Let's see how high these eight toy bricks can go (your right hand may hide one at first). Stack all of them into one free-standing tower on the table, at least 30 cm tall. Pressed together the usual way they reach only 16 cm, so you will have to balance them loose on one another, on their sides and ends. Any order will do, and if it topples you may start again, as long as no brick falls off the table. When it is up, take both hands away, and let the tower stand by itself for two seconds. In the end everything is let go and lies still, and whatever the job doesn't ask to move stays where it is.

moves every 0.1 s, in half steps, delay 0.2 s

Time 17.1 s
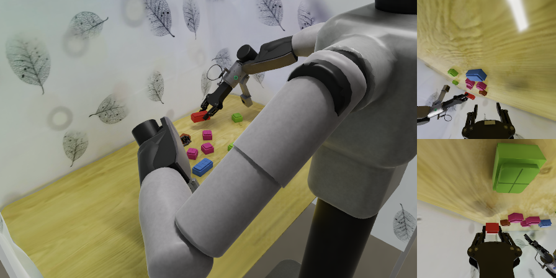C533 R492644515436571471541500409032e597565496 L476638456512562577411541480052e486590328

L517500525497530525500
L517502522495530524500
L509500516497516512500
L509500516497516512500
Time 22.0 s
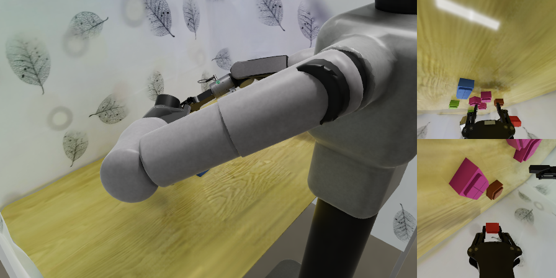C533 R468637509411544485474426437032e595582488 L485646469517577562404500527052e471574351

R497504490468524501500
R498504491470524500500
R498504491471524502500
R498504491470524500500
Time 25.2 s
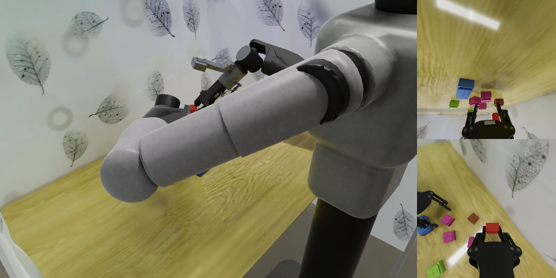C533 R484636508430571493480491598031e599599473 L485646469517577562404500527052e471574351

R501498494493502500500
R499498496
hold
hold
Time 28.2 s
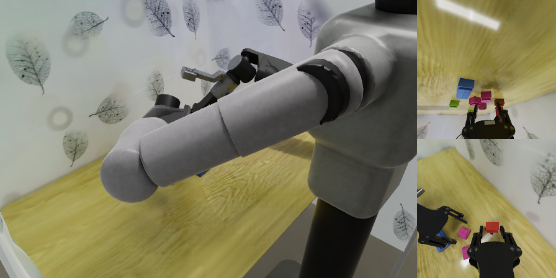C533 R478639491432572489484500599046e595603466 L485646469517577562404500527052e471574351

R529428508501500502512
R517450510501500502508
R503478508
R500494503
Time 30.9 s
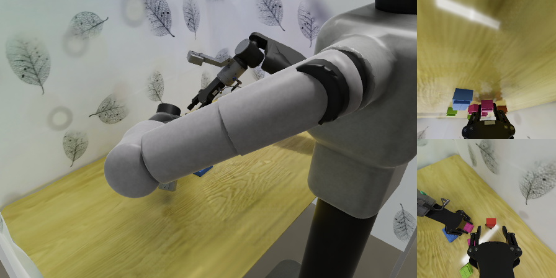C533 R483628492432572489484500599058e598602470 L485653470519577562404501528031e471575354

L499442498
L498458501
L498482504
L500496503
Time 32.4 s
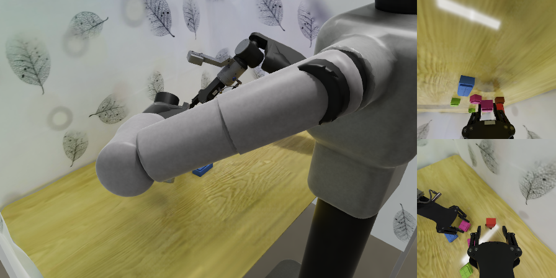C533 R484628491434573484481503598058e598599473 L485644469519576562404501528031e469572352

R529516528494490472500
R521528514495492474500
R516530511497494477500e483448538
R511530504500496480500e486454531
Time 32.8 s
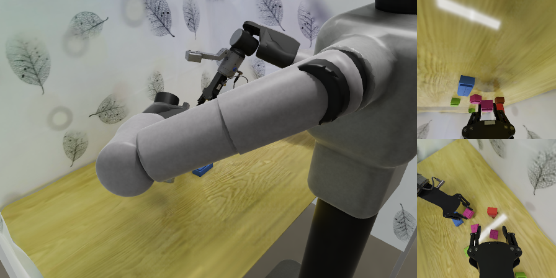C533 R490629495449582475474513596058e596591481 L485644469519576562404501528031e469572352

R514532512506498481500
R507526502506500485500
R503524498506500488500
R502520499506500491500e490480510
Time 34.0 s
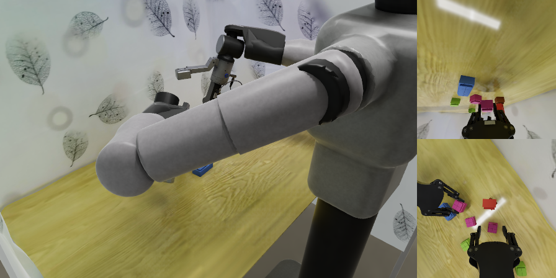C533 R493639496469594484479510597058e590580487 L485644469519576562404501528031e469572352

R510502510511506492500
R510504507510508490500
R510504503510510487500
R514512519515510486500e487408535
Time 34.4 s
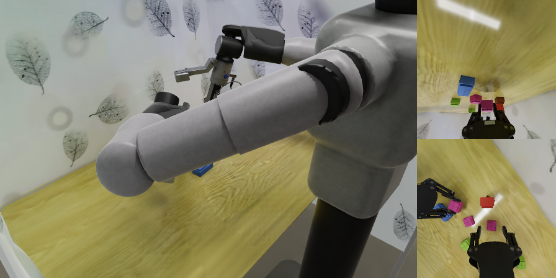C533 R494640496473596489484506599058e589577488 L485644469519576562404501528031e469572352

R516516521513508488500e486438518
R515520524513506490500e489468506
R508516514508504494500
R502516503
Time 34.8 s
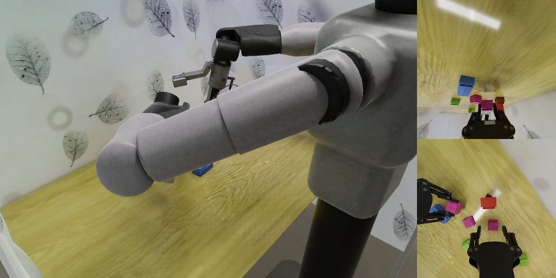C533 R495643497479598497490501599058e587566493 L485644469519576562404501528031e469572352

R503516500502502496500
R506520501
R504514499
R504510502e496490501
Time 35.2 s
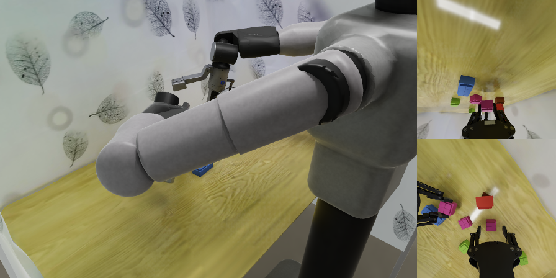C533 R495645497481598499491500600058e585565492 L485644469519576562404501528031e469572352

R501506502e494488502
R503502508
R501500504
R502502503
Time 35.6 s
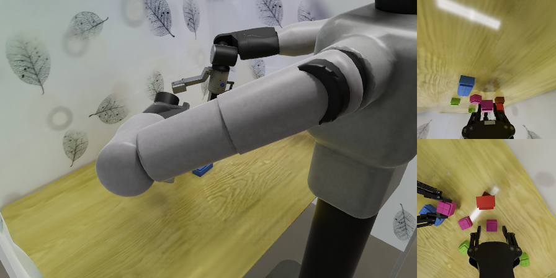C533 R495646497481598498491500600058e585564492 L485644469519576562404501528031e469572352

hold
hold
L496496501502490489500
L492490503503478475500
L484494499504474472500
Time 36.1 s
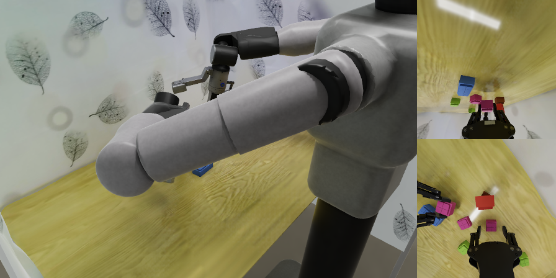C533 R496646497481598499491499600058e585564492 L485644469519576562404503527031e470572351

L485496496504474472500
L485498496504474472500
L486500498504474472500
L486502498502474473500
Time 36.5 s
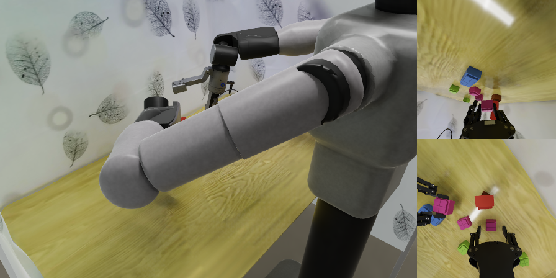C533 R496646497481598499491499600058e585564492 L483640470523568569403524508031e471575348

L486502498501474472500
L485502496503474470500
L485502496504474472500
L486504495502474473500
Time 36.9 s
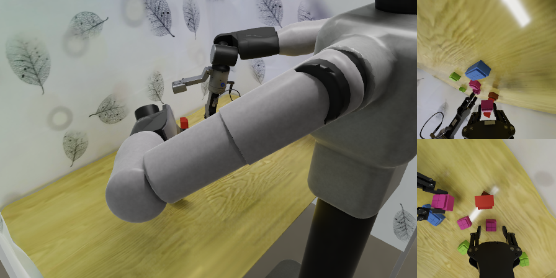C533 R496646497481598499491499600058e585564492 L480639471523562575409542494031e473578345

L486504495502474473500
L485504496504474472500
L485506496503474470500
L485508496501474472500
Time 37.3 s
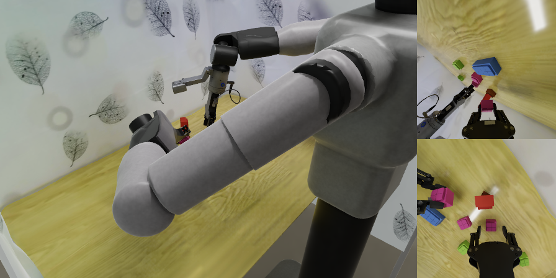C533 R496646497481598499491499600058e585564492 L477638471521555581423560480031e476581341

L486506498502474473500
L489506498504474472500
L490506497504476472500
L490506497501476472500
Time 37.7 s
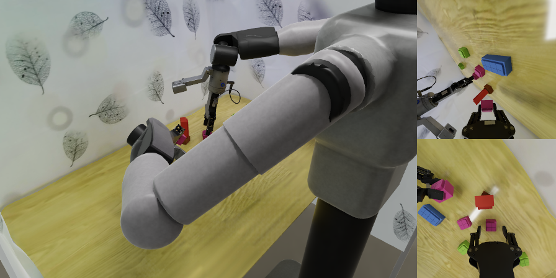C533 R496646497481598499491499600058e585564492 L473638472515548587445577467031e479585338

L487506500501474472500e524526489
L488504501504474472500e526528491
L491504502505474471500
L491504502504476472500
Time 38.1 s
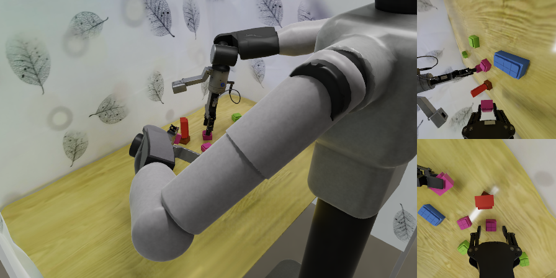C533 R496646497481598499491499600058e585564492 L470638472507543590468587461031e482589336

L491504502504476472500
L490502503503476470500
L491504504501476472500
L491500504501476472500
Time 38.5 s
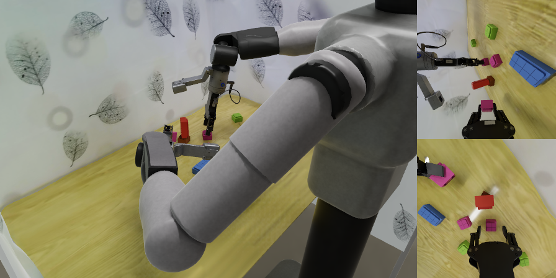C533 R496646497481598499491499600058e585564492 L466638472499540592495592460031e486593335

L492500506503476470500
L490498507503476470500
L492500509501476469500
L493496510500478470500
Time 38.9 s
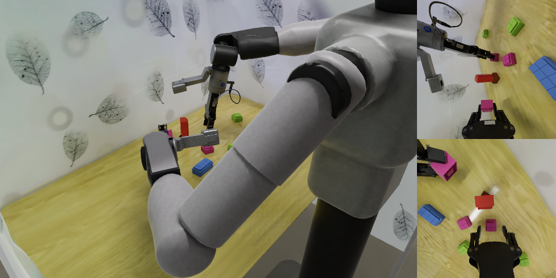C533 R496646497481598499491499600058e585564492 L463637473491539592518591463031e489596336

L493496510500480470500
L494492512501480469500
L493494510499480468500e523522517
L496492511497480467500
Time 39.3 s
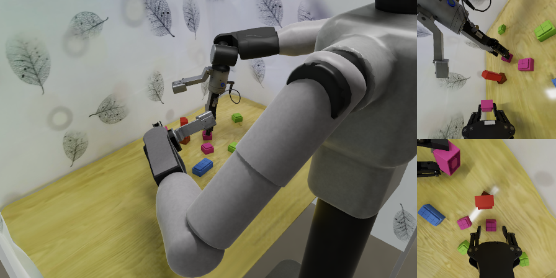C533 R496646497481598499491499600058e585564492 L460637476484542589547583469031e493599339

L494488512499480466500
L497486512497482467500
L496484511497484467500
L497478512497486467500
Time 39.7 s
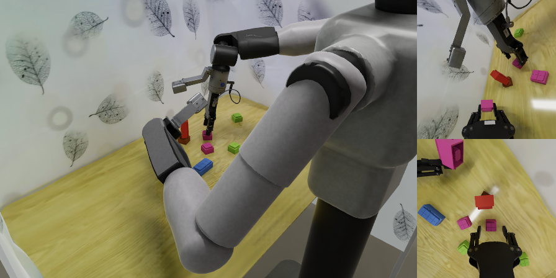C533 R496646497481598499491499600058e585564492 L458636477483549585570567475031e496603343

L497480510497486467500
L500476510497486467500
L502478509496486465500
L503476510496488465500
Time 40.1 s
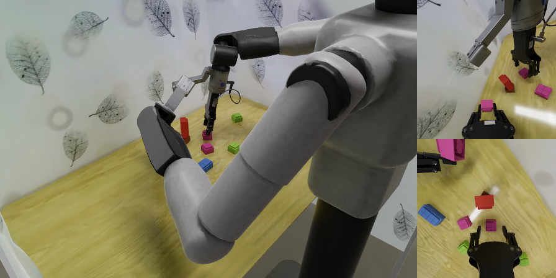C533 R496646497481598499491499600058e585564492 L458633478486555582585550481031e496604348

L506478508496490465500
L509480508496490465500
L512482509493490465500
L510486507496494475500
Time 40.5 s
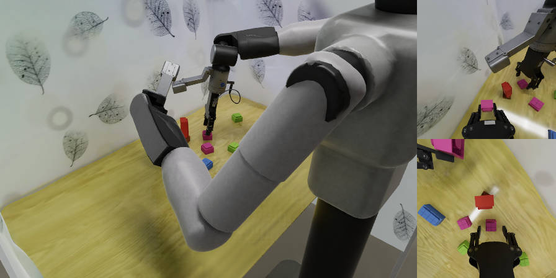C533 R496646497481598499491499600058e585564492 L459630479495561579597522489031e496604354

L506488508499498486500
L508496504499498488500
L506494505499498488500
L508496504499498488500
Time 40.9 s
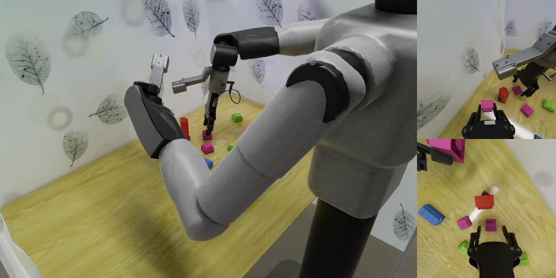C533 R496646497481598499491499600058e585564492 L461628480501563577599509492031e496603358

L507494502497498490500
L507496502498498491500
L504496505
hold
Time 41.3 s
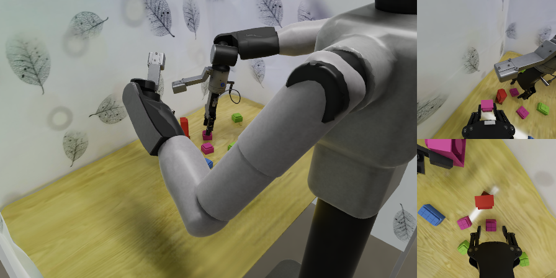C533 R496646497481598499491499600058e585564492 L462627481505564576600500493031e496603360

hold
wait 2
L512502506
L521504512
L529504515
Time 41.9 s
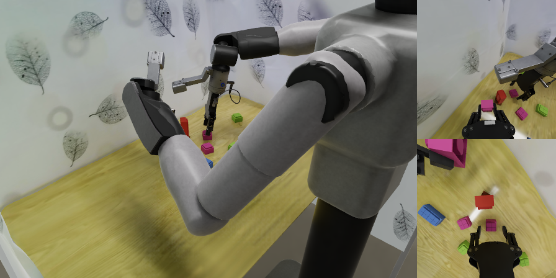C533 R496646497481598499491499600058e585564492 L463627482505564577600500494031e496603361

L529506515
L525506513
L525506513
L527506512
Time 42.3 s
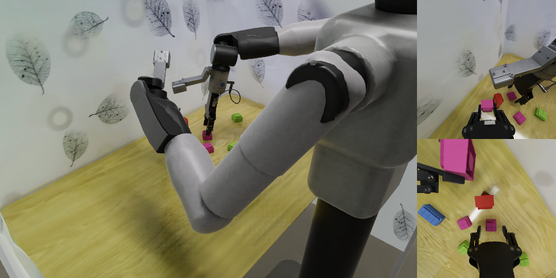C533 R496646497481598499491499600058e585564492 L467627485505564577600500494031e498604363

L531506514
L527508512
L526506515
L526506515
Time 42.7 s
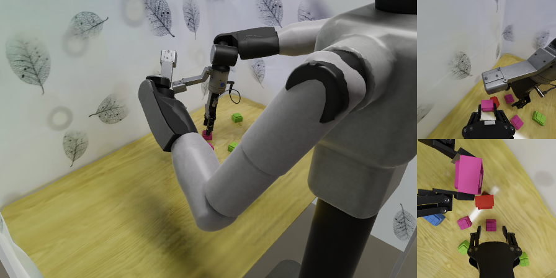C533 R496646497481598499491499600058e585564492 L472628488505564577600500494031e500605365

L527506512
L522512509
L516514508
L510514503
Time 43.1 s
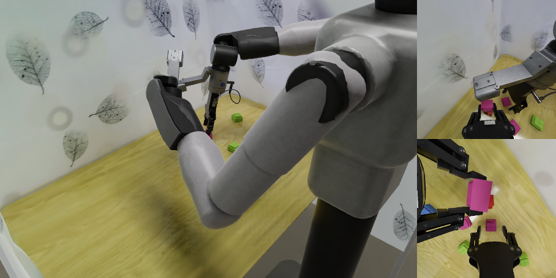C533 R496646497481598499491499600058e585564492 L475629490505564577600500494031e502606367

L504514499
L503512498
L503510498
L504506499500502500507
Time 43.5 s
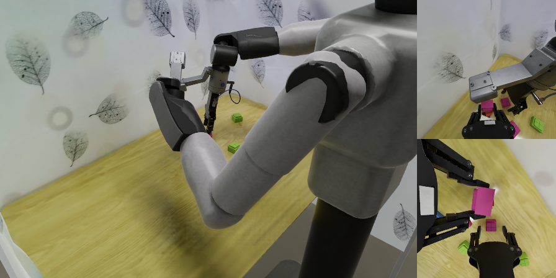C533 R496646497481598499491499600058e585564492 L476631491505564577600500494031e503606367

L504506499
L503506498499500498514
L502504499
L502498496500500500511
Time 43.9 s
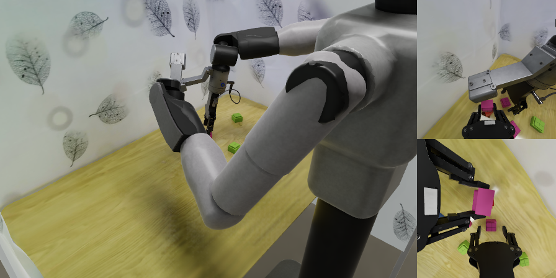C533 R496646497481598499491499600058e585564492 L477631491505564577600500493035e504607367

L501492494
L498480487
L496468481
L495448471500500500513
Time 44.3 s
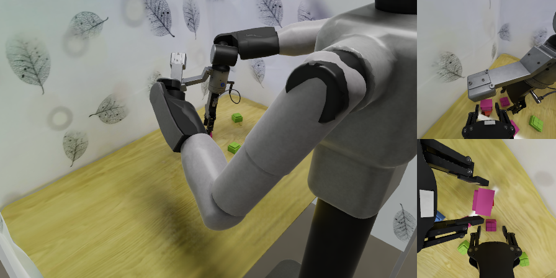C533 R496646497481598499491499600058e585564492 L477630489505564577600499493045e503606366

L497434462500500500513
L495454476501500502508
L494480495
L497496500
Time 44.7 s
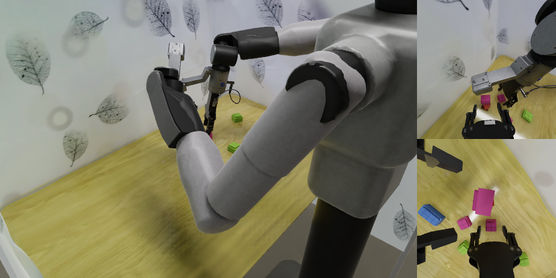C533 R496646497481598499491499600058e585564492 L477621484506564576600499493057e501606363

L497496500
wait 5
R499516498
R496532498502500499500
R498540497
R498536494
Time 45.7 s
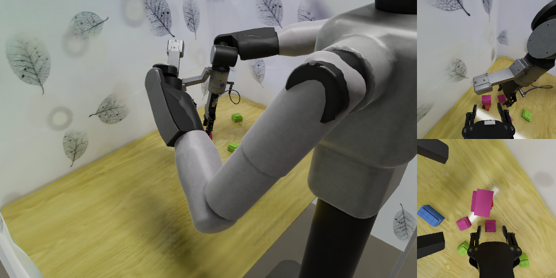C533 R495648498481598499491499600058e585564492 L476620484505564576600499493058e500605363

R500522497499500498468e489494496
R502510496499500498468e492490499
R499500506504498499479
R498500501502498499495
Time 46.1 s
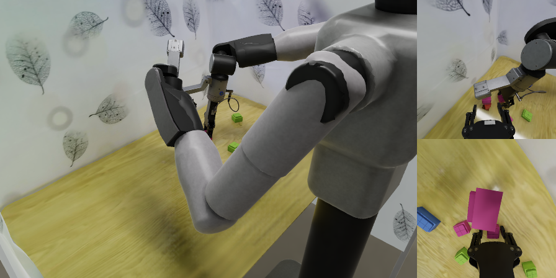C533 R495653497482598498491500600039e583566491 L476620484505564577600499493058e500605363

R499500498500500500495
R499500498500500500495
R500488497500500500505
R502476499
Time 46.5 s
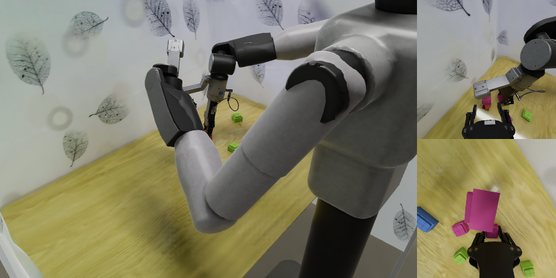C533 R495653497482598499491499600031e582564491 L476620484505564577600500493058e500605363

R498456501
R500444503
R497462502e503468510
R496486505e499478506
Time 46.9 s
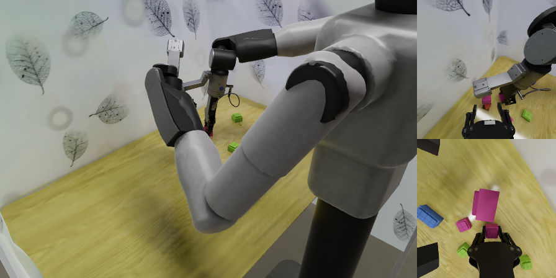C533 R496646497483599499491500600031e583562492 L476620484505564577600500493058e500605363

R502498509
hold
hold
hold
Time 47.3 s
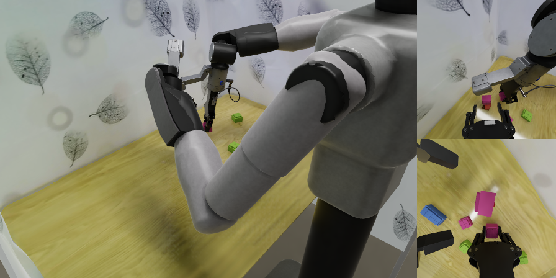C533 R495645497482598499491499600031e583559493 L476620484505564577600500493058e498604360

L468504481e485494484
L393502435e451474449
L330490391e429454423
L344480397497494502500e439454433
L423486448e471476469
L482498489
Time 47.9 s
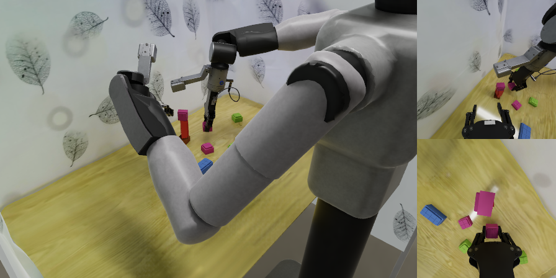C533 R495645497482598499491499600031e583559493 L456618470507564577600499492058e491600353

hold
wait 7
R489494528508500511500
R478488557515502524500
R486490548512502519500
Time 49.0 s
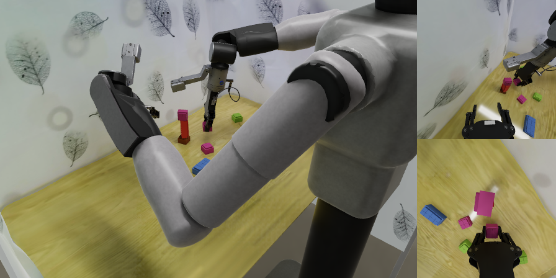C533 R494644499479598502490496599031e585560493 L450617466506564576600499493058e488598350

R485496546515504516500
R471496555521506522500e514506505
R484502535514506515500e508498504
R487504535517506512500
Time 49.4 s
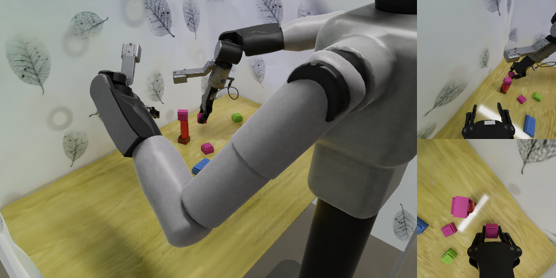C533 R488642511464592515495482598031e589561495 L450617466506564576600499493058e488598350

R472498549524508519500
R474504545524512522500
R478506534521514522500
R483506523520514523500
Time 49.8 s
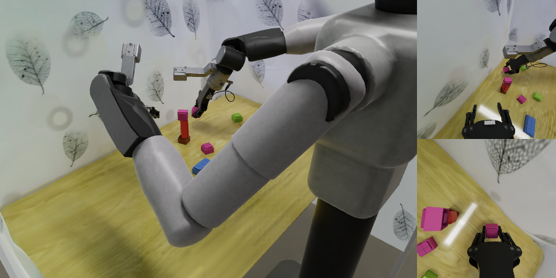C533 R484641520456585530503468595031e590563495 L450617466506564576600499493058e488598350

R483506518519514526500
R492508509516514528500
R499510506516516528500
R507510502515516526500
